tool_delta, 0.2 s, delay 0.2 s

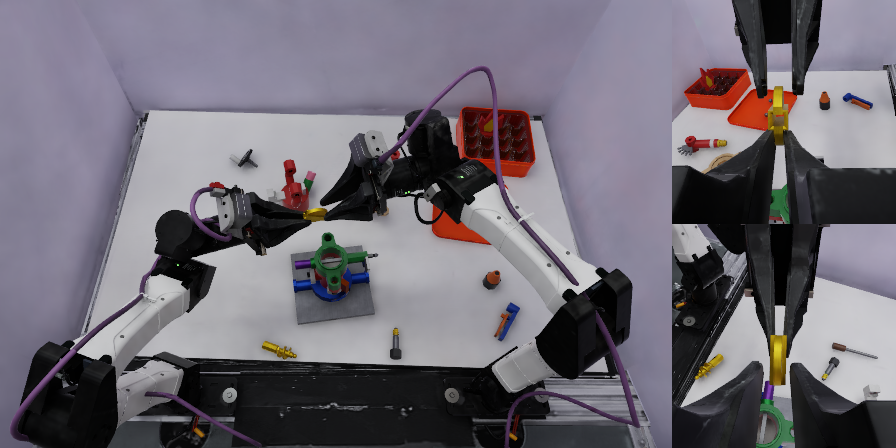R -10 633 407, -96 16 -23, -25 -13 96, 18. L -53 659 401, 96 -18 20, 22 14 -97, 6. Camera 965, 0 86 51, 100 0 0

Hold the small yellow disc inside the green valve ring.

R496502504498499501499 L500500500500500500494
